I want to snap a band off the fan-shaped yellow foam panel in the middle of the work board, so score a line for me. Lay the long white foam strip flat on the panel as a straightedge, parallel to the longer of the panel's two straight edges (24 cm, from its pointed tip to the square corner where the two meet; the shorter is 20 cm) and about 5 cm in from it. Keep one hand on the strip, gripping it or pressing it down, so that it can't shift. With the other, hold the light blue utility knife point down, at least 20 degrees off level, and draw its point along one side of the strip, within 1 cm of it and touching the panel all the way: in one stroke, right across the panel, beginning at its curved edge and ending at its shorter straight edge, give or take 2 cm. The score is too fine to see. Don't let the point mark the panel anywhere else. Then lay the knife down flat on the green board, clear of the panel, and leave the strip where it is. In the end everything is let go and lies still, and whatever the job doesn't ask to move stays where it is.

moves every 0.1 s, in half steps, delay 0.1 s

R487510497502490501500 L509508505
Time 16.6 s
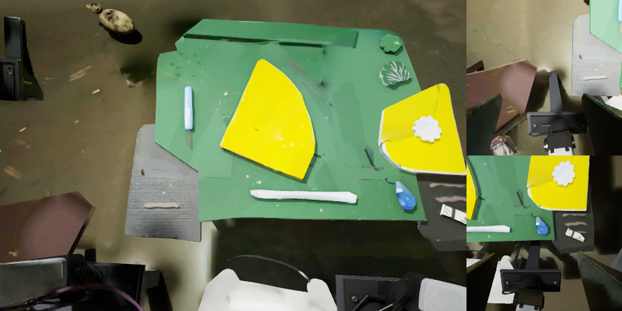C571 R590600304502588548600500497087 L414606313501589545600502495087

R477518494502480501500 L520516510
R456526491506466502500 L535528520503498500500
R440526489512454504500 L547534524503494500500
R431528484513446506500 L554538522504492498500
R428530484513444506500 L555536523506490499500
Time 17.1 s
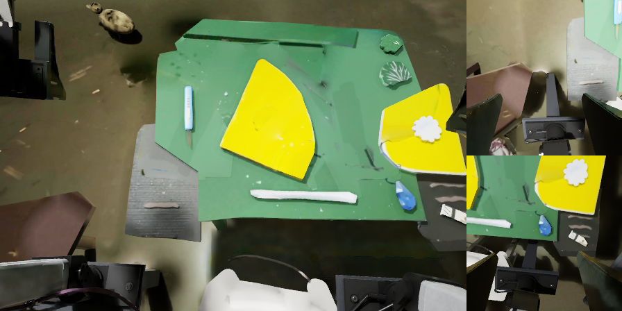C571 R584607303494588546599500512087 L421613317502590544600501493087

R427532486512442507500 L555536523506488499500
R427532486512442507500 L555534523506488499500
R427532486512442507500 L554536525506486499500
R427532486512442507500 L555542528504486498500
R427532486513442510500 L555548530503488500500
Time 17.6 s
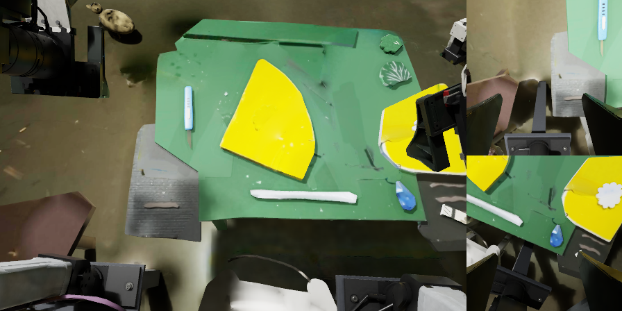C571 R571617299476586544589502545087 L433622323501589546600501496087

R427532486513442510500 L555552530500488500500
R426532485513442510500 L555552530500488500500
R427532483513442510500 L554550532501488498500
R427532483513442510500 L555550533503488500500
R428532484513442510500 L556550532503488500500
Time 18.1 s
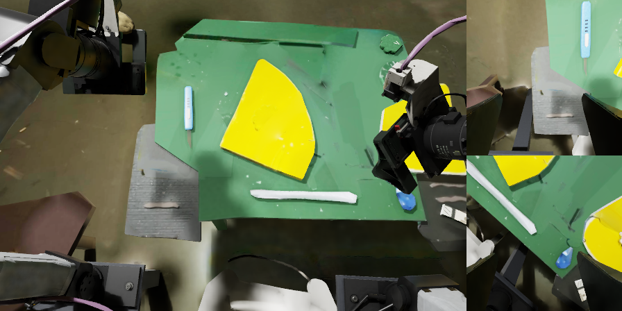C571 R557626296459584535568503573087 L446632329500588547600501500087

R428530482513442510500 L558550530502488501500
R428532482513442510500 L555552530502488501500
R430532483511444511500 L554550532503490500500
R436530485510448510500 L548544530503490500500
R449522488505458509500 L537532521502492501500
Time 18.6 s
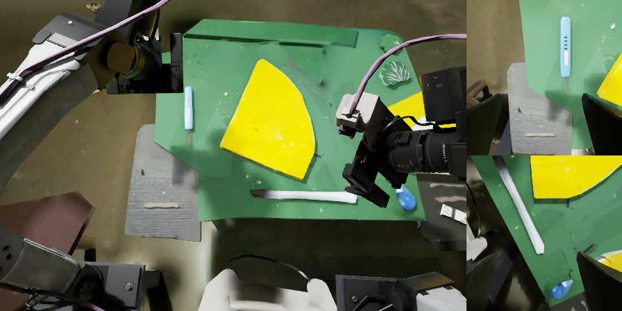C571 R545634292447581524542501591087 L457642335498588548600500503087

R453520489505464509500 L531524519503492500500
R456516491505466509500 L530514524506494499500
R457516489504468508500 L527508524507494498500
R463514492504474508500 L525506523507496498500
R468510492504478508500 L523498523508496499500
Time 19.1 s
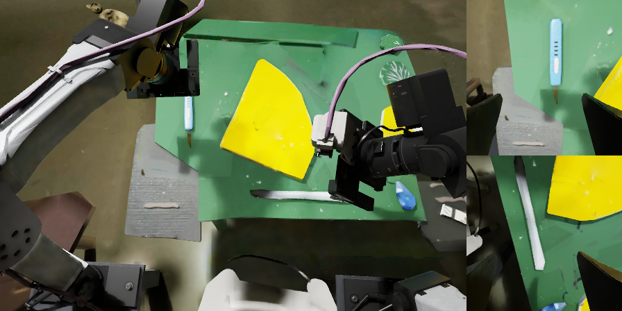C571 R537640290441580512519499598087 L463651337496589546600501506087

R472508493504480508500 L522494520508496499500
R472508493502482507500 L521494522508496499500
R473508492502482507500 L521490525508496499500
R473508492501482508500 L521490525510498497500
R477506494501486508500 L521486525510498497500
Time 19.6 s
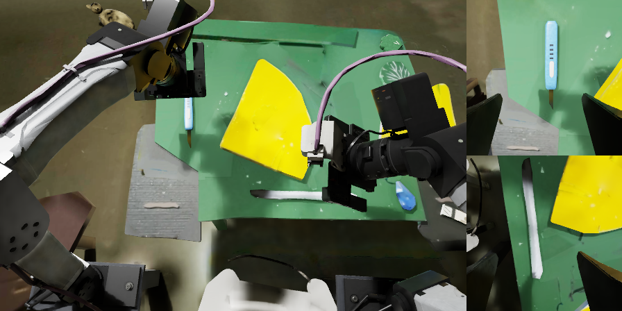C571 R534642289439579508510498600087 L465654338495589545600502508087

R478502495501488508500 L517484521508498496500
R484498495499492507500 L515484520507498498500
R485496496499494507500 L514480518507498498500
R485496496501494506500 L514480518510500497500
R485496496501494506500 L510480516508500499500
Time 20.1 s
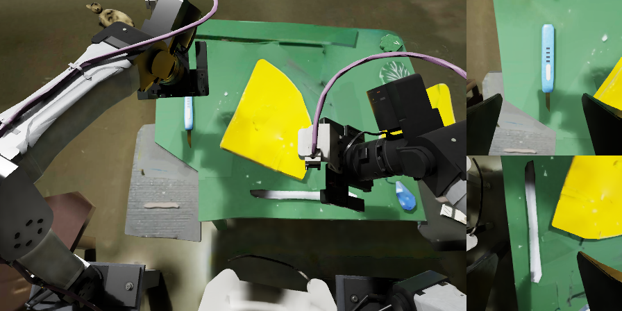C571 R533643288438579506506497600087 L466654339495589546600501508087

R487496497501496506500 L512482514507500498500
R493498499 L509482515507500498500
L505490509
L502498504
L502498504
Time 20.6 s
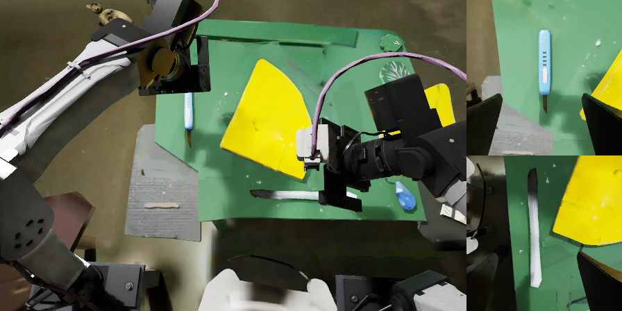C571 R531642288436577505504497600087 L467652341495587548600501508087

hold
hold
hold
hold
R499522502504500498488 L500514503491500498493
R498544503507500498488 L502528507481500498493
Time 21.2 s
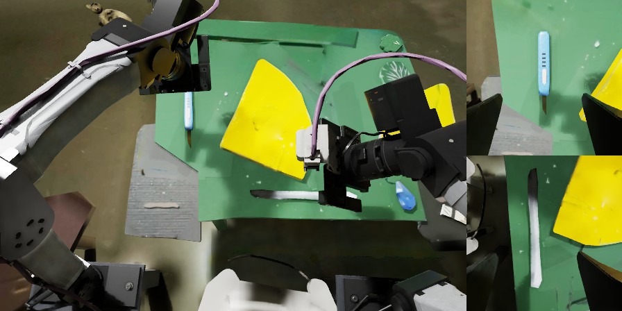C571 R531643288436577505504497600085 L467652341496587549600500508086

R500566500508500496474 L501544506470500496484
R504576501512502494480 L502554504463502492488
R507568501511504493489 L501546506467502490493
R511568499507504491487 L502548507463502489487
R509568502505506491487 L505552507459504488487
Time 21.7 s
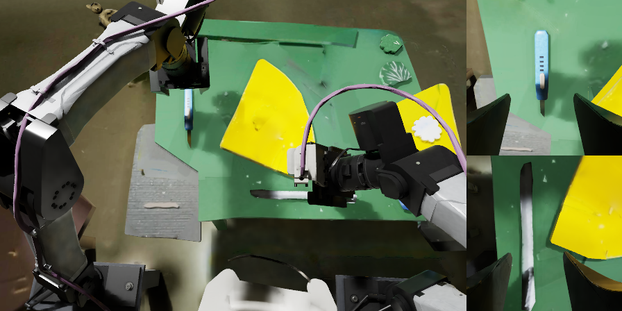C571 R529657288435576510502488599053 L468661343495595532600502509066

R510552500500506490493 L506542505469504488493
R513548493490506487500 L503546500470504489492
R512538494489506489500 L504540495472504491492
R511534496489506491500 L501536498475504490500
R511524496491506493500 L496538492479502494500
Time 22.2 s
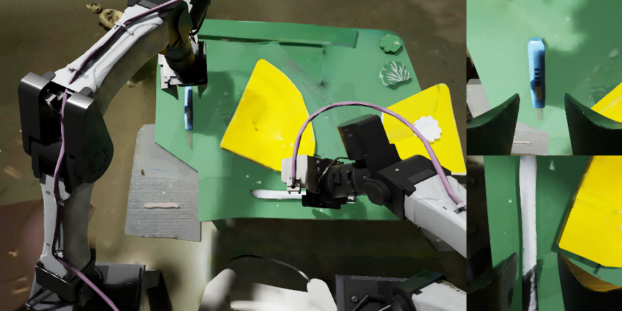C571 R530667288439578509501490599044 L469670345497599514600502509049

R508516499493506492500 L494532488484502495500
R508514499495506493500 L496524486487502497500
R507512501495506493500 L496522486487502497500
R507510501497504495500 L494520488490502497500
R507510501497504495500 L494518488490502497500
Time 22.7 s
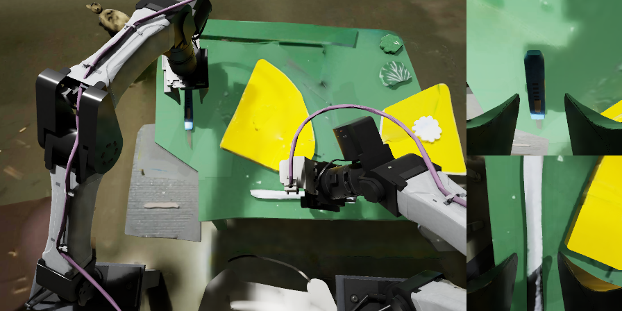C571 R531671286441580505501495600044 L469676345498600507600502508049

R507510501497504495500 L492518484487502497500
R507512501495504493500 L491524483486502499500
R507512501497504495500 L493522487488502499500
R506506502498504496500 L493512489490502497500
R505502504 L495504491492500497500
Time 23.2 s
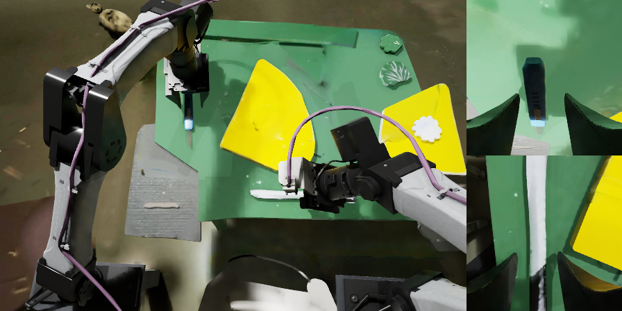C571 R531673286442581502501498600044 L469680344497600504600503508049

R505502504 L495502491492500497500
R505502504 L493504489492500497500
R505502504 L495502491492500497500
R505502504 L493504492495500496500
R505500504 L497504495
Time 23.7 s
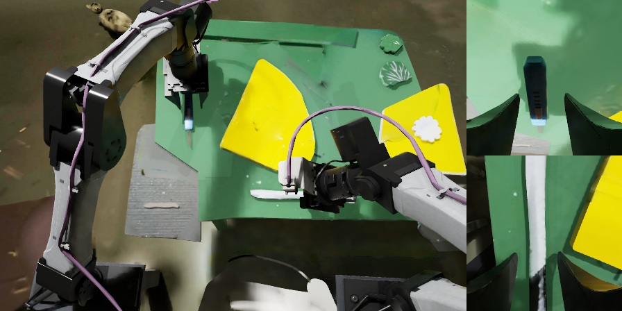C571 R531673286442582502502498600044 L468680344497600502600502508049

L498504493
L498502493
L498502493
L498504493
L497504495
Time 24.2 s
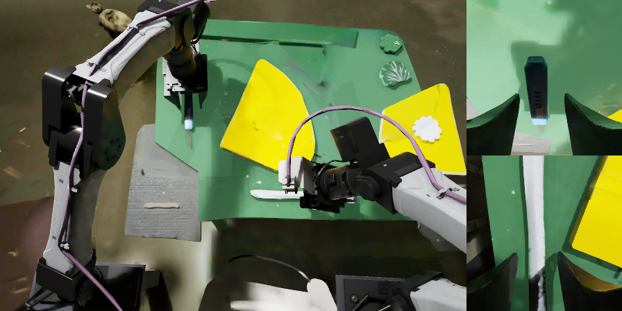C571 R532673286443582503503498600044 L468680343499600501600501508049

L498500496
hold
hold
hold
hold
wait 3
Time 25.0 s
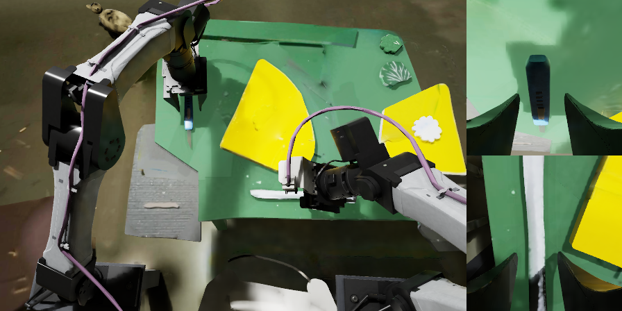C571 R532673286443582503503498600044 L468681342498600499600502508049

hold
hold
R497500500500500500460 L500496503500500500460
R499498502500500500460 L502496501500500500460
R499498502500500500477 L500496503500500500472
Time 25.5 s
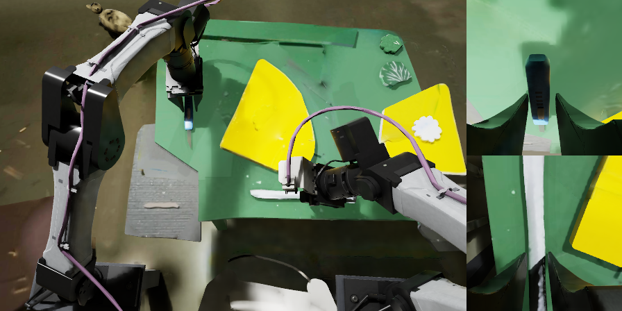C571 R532674286443582503503499600020 L468681342499600499600501508025

R499498502500500500484 L500498503500500500481
R499498502500500500484 L502498504502500501481
R499498502500500500484 L502498504502500501481
R497488508506500502490 L502488507504500498490
R496478512509500505490 L503480510507500498490
R494460518517502508490 L504466511510514497490
R489442524524502511490 L504452514512528497490
R490436525526506513490 L506452515514572498490
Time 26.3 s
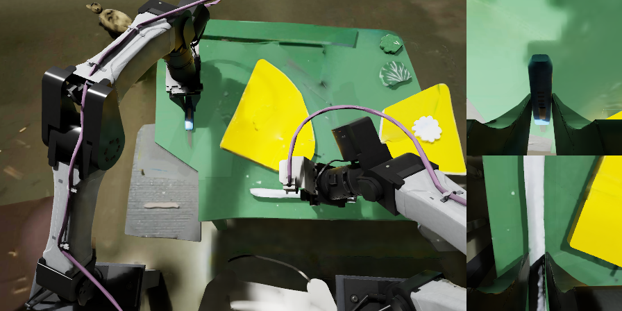C571 R531672286443582504503497600017 L468681342499600499600501507021

R491442524524508511490 L505454517516610500490
R495456522517516511490 L507460513514640501490
R498470519511522509490 L509466512512656504490
R500484516502532507490 L507466513513664506490
R506494512497540508490 L503466515513668506490
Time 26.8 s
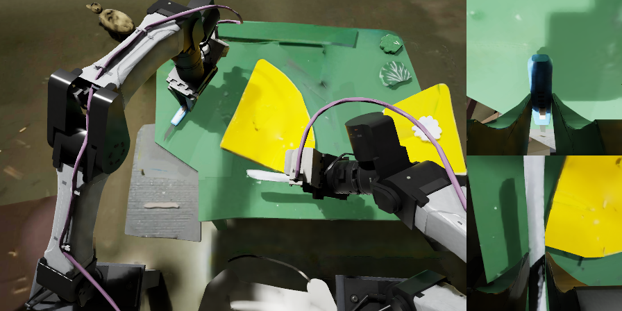C571 R530661292437575521512482598017 L469679342500600502580501441020

R508504509492542507490 L500468510511668506490
R509510505488544506490 L500476510509666507490
R508514506486546504490 L501492506505634507490
R508514509488548506490 L503504502501602506490
R509514512488550506490 L506510502500564503490
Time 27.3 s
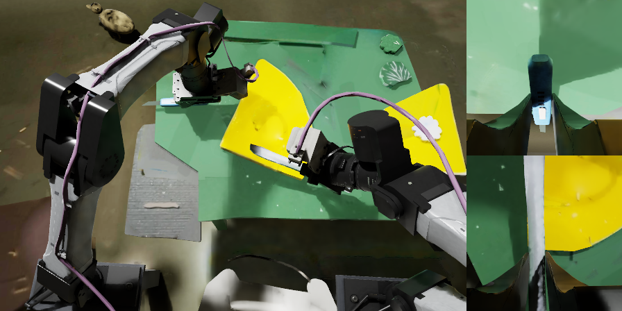C571 R530658298440572536537485592017 L469678341500600503500503400020

R510516510486552504490 L506510499499540502490
R510518510486554504490 L507508498499524502490
R510520513485556506490 L507508495499514502490
R510520516487558507490 L506508492499508502490
R510518520488560506490 L506508492
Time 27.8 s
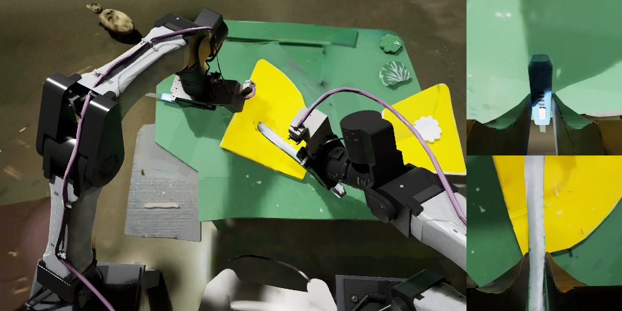C571 R530658303450571549564492577017 L468679342500600502479502402021

R508514522489560507490 L506508492499504502529
R506508528491560505490 L506508492497504500529
R503496535494562508490 L506508492497504500523
R498490542498562509490 L506508492
R499490540498560509490 L508490496504504498500
